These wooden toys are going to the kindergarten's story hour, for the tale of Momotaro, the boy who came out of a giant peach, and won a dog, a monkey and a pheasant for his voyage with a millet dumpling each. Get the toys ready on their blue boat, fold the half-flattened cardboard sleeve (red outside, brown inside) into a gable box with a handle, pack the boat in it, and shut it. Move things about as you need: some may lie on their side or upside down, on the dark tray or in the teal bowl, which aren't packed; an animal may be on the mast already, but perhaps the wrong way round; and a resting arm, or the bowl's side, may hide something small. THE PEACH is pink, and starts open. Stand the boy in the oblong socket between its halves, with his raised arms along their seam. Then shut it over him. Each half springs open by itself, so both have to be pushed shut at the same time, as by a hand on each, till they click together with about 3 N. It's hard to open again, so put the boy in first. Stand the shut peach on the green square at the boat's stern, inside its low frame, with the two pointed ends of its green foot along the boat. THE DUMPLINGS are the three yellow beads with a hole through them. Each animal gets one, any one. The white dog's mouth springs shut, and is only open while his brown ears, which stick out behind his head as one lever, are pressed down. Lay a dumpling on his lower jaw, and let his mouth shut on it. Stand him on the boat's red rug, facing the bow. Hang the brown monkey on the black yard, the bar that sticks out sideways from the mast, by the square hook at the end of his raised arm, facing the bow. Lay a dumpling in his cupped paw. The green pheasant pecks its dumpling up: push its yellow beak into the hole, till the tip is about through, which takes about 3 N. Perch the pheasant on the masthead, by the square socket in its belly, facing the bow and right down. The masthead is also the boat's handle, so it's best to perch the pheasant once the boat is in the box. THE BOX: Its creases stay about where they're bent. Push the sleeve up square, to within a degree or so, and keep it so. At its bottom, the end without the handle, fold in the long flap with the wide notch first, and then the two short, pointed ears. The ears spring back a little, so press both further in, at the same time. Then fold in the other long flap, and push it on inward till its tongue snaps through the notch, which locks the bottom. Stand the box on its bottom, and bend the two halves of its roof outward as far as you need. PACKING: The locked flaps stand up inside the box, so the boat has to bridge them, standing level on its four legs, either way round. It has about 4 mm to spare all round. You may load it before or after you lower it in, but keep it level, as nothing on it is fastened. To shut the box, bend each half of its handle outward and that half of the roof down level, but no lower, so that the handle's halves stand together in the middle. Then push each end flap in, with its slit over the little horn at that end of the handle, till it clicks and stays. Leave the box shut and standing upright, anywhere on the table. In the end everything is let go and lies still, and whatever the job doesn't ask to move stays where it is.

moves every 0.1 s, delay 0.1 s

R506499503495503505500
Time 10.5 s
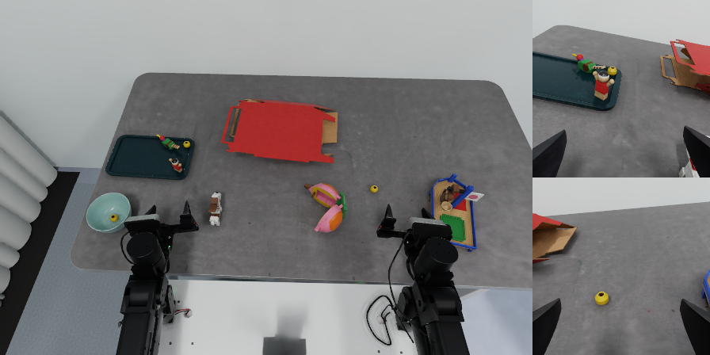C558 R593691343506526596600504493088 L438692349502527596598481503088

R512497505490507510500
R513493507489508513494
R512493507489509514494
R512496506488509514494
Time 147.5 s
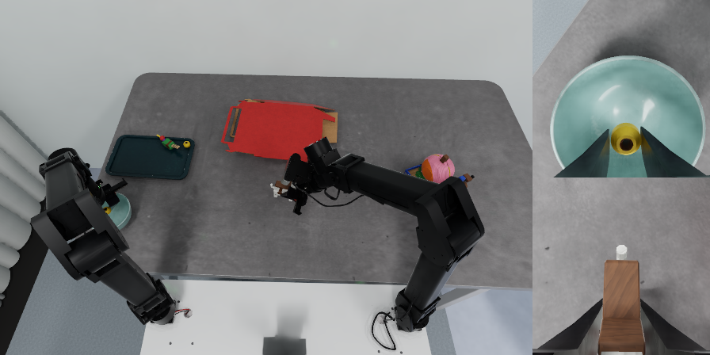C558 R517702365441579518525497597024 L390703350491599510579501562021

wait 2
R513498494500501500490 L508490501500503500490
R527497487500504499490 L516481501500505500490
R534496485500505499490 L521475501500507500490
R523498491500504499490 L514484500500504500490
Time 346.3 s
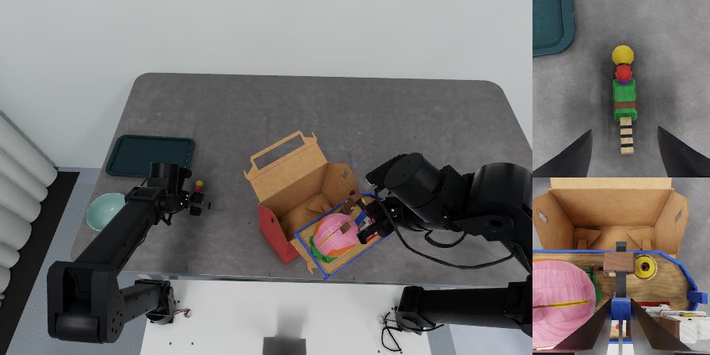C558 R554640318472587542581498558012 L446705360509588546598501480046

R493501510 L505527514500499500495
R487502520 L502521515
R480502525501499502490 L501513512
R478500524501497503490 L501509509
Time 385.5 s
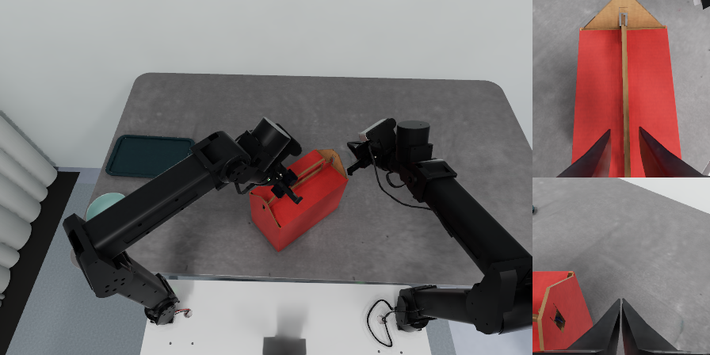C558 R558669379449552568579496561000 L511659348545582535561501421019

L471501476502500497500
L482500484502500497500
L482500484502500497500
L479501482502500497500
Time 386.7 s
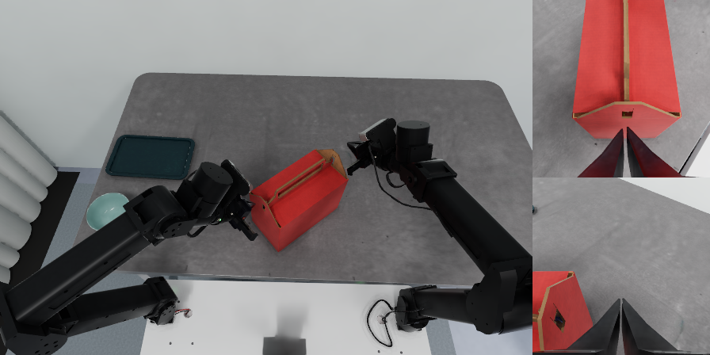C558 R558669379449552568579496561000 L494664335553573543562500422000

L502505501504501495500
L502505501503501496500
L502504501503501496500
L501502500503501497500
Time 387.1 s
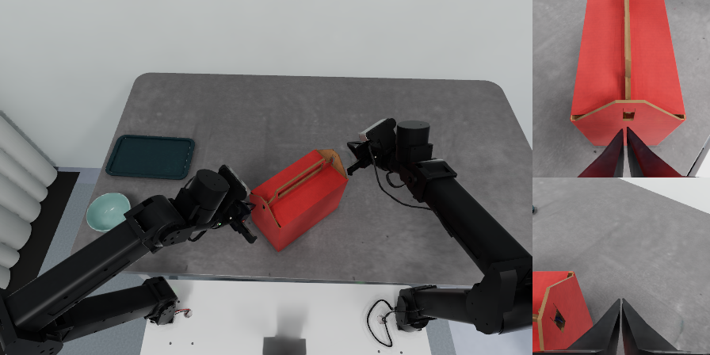C558 R558669379449552568579496561000 L494666335556569545562500422000

hold
L501498500
hold
hold
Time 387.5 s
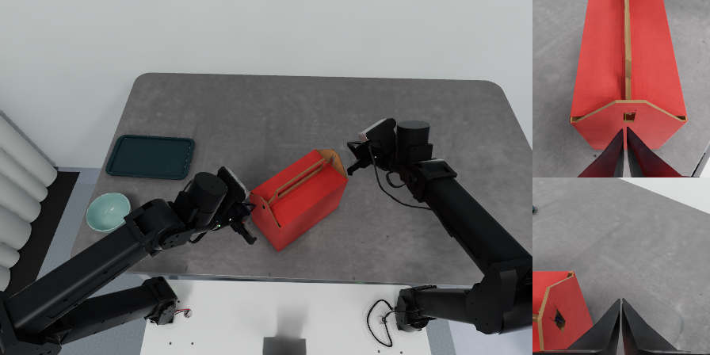C558 R558669379449552568579496561000 L494667336557568546562500422000

hold
R493500493 L504499500
R485500487 L508499501
R481499483 L509500503
R483500485 L509498505
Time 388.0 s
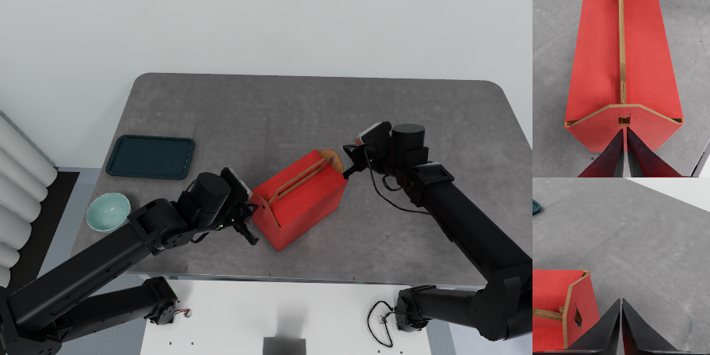C558 R553669375448552568578496563000 L496667335558568545561501421000

R488500489 L509496507
R492500492 L510497508
R493499493 L510498509
R492499493 L510498509
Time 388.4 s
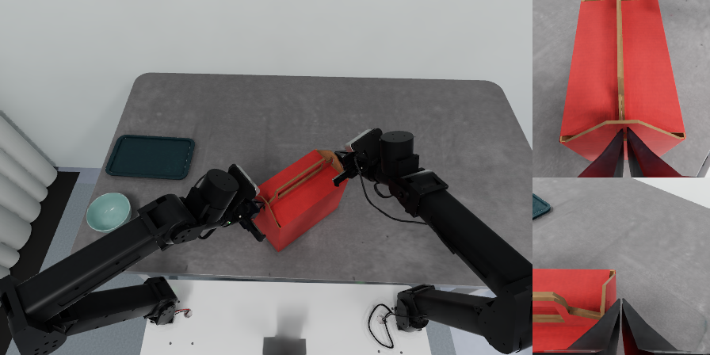C558 R549669371449553568578496562000 L500668338558568545561501421000

R491501493 L510499509
R491502492 L510500508
R492503493499501500500 L510501509
R492503493 L509502508
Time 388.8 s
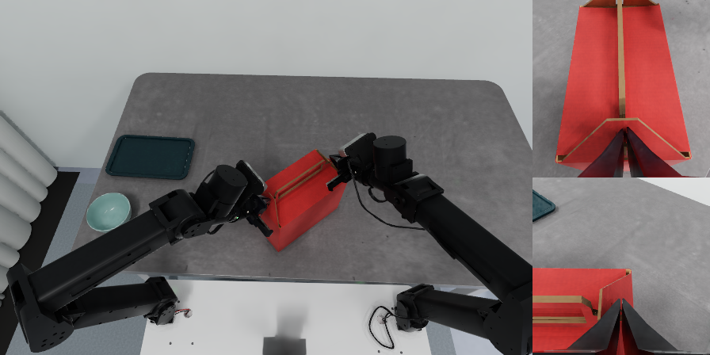C558 R545670368449553568578496562000 L503669341558568545561501421000

R496502496 L506500505
R498502497 L503498503
R507499504 L494494497
R515497510 L486491491
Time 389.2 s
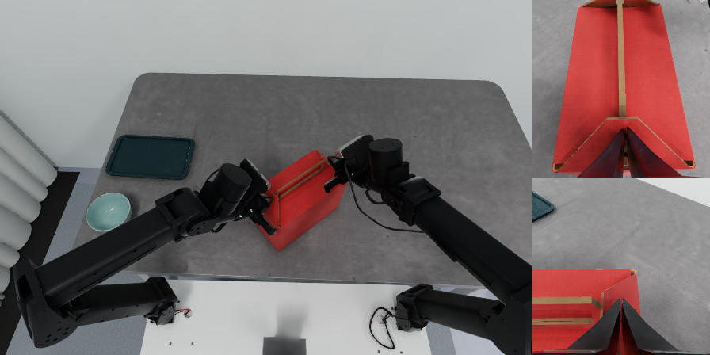C558 R545670369450552569579496561000 L504669341558568545561501421000

R513498508 L487494492
R511498506 L487498491
R511497508 L486499489
R513497509 L485497489
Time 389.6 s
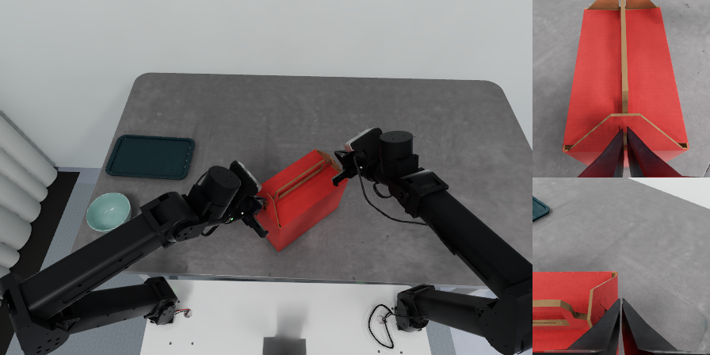C558 R550668373450552569579496561000 L499665338559566547562501421000

R507499504 L491499493
R505500502 L493500494
R506500503 L493499494
R507500504 L492499493
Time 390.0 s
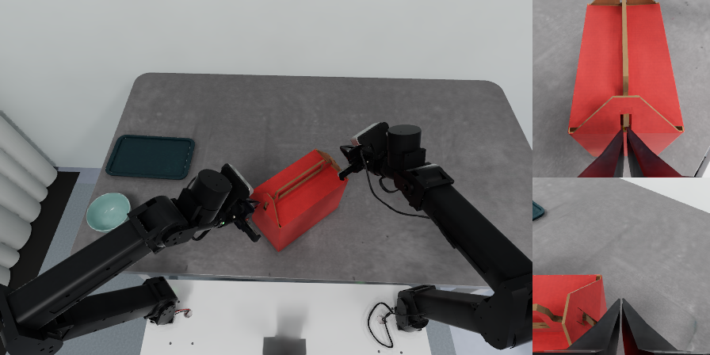C558 R553667375449552569579496561000 L496664336558567547562501421000

R506499503 L493499494
R505499503 L493499494
R506500503 L493499494
R505500503 L494499494
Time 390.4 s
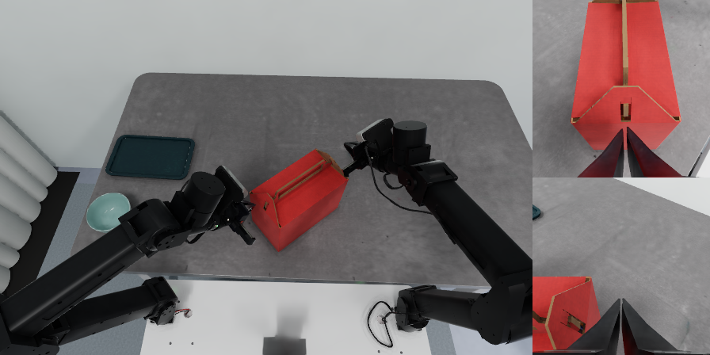C558 R556666377449552569579496561000 L493664334558567547562501422000

R503500501 L497500496
L499500498
R500502499
R500502499
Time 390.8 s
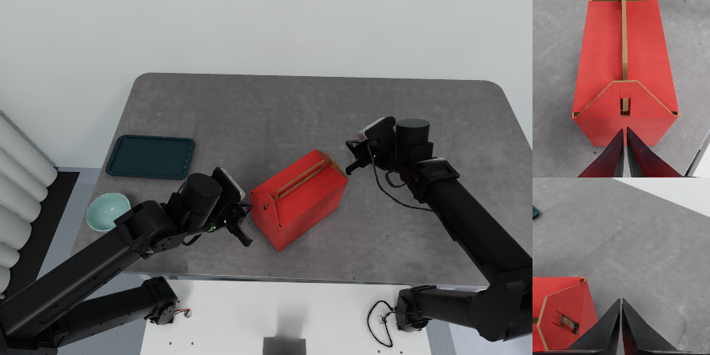C558 R556666377449552568579496561000 L492663333558567546562501421000

hold
hold
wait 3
R509498500500500500518 L491495493500500500526
R517494501500500500518 L483490486500500500526
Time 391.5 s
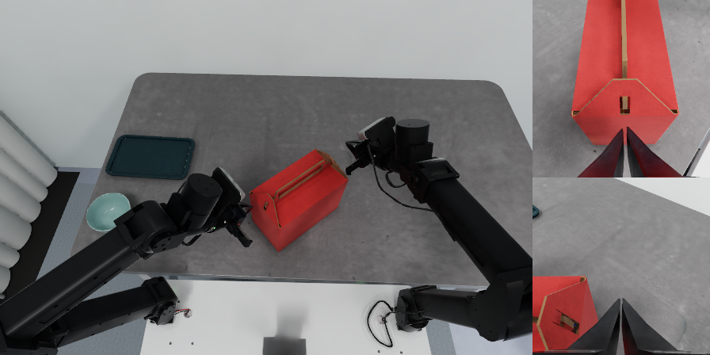C558 R557666377449553568579497561005 L491663332558567546562501421007

R514494500500500500513 L486492489500500500519
R511494499500499500519 L487495491499500500531
R511495500500499500518 L487496490499500501528
R512494501500500500510 L487493489500500500516
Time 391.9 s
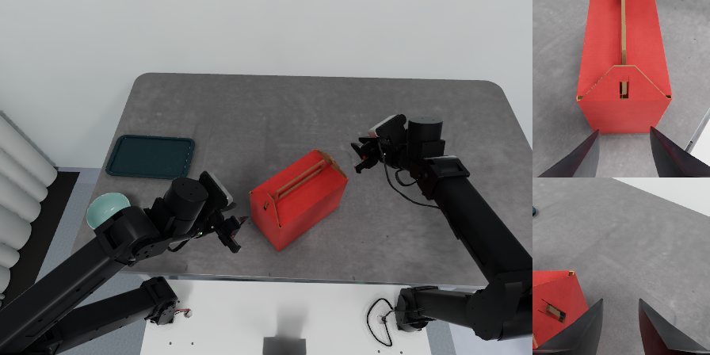C558 R563664377450553568579497561034 L486660328558567546562500421049

R508496500 L490496492
R508497500500500500519 L494499496
R508497500500500500519 L498500499
R507497500500500499510
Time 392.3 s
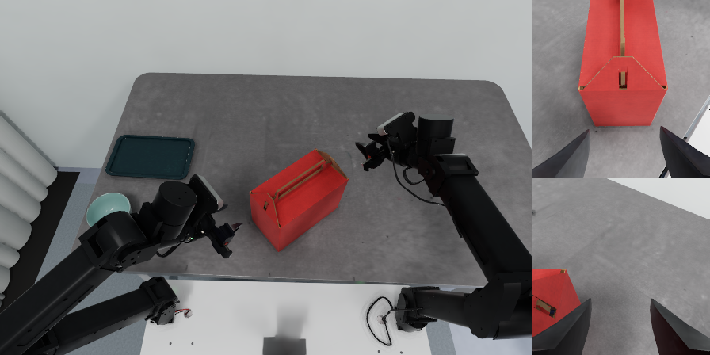C558 R567662378450553569580497561052 L483659326558567546562500421051

R506497500
R507497500
R507497500
R504498500
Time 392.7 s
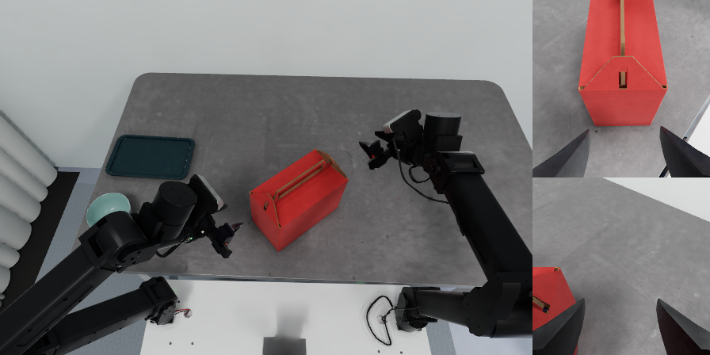C558 R569661378450553569580496560052 L483659326558567546562500421051

hold
hold
hold
hold
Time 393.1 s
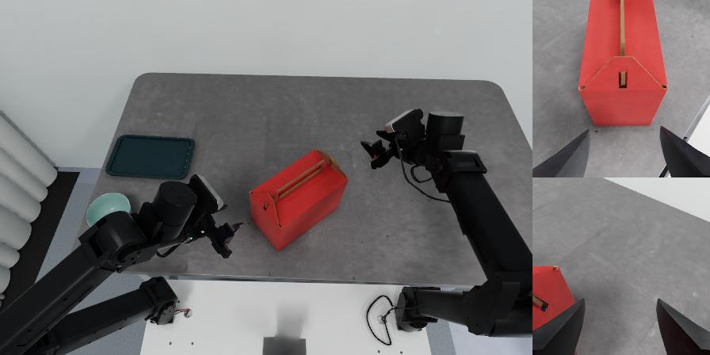C558 R570661378450553568579496561052 L483659326558567546562500421051

hold
hold
hold
hold
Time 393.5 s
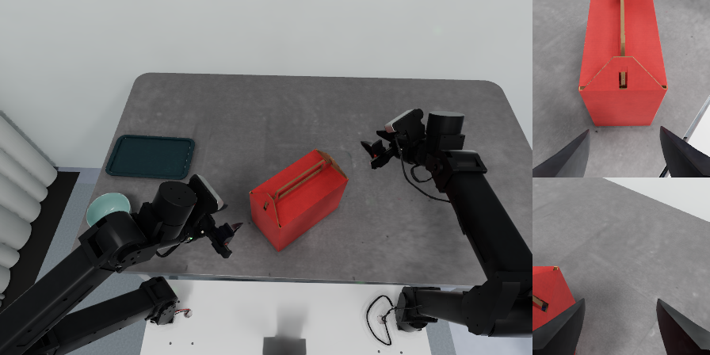C558 R570661378450553568579496561052 L483659326558567546562500421051

hold
hold
hold
hold
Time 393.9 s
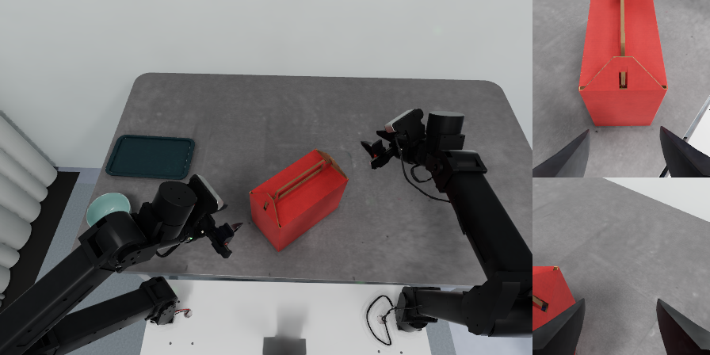C558 R570661378450553568579496561052 L483659326558567546562500421051

hold
hold
hold
hold
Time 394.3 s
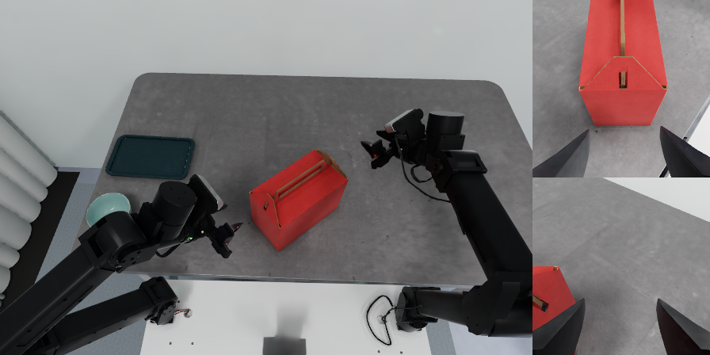C558 R570661378450553568579496561052 L483659326558567546562500421051

done
